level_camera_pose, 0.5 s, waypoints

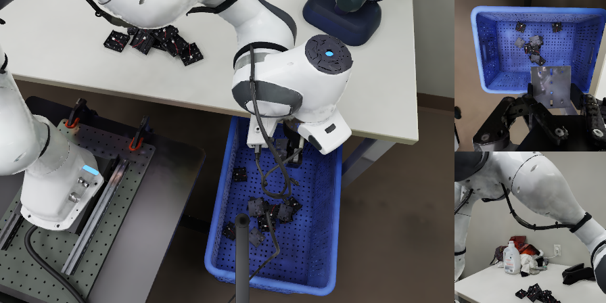R 149 719 305, 2 100 -1, 16 0 99, 58. Camera 831, 0 92 39, 100 0 0
R537680326502600499516500599058

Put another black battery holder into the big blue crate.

R538680325500600500517500599018
